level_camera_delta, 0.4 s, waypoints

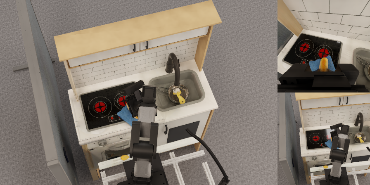R -24 1690 783, -45 72 53, 82 10 56, 26. Camera 1727, 0 89 46, 100 0 0

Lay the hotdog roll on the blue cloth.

R505505497510467499494
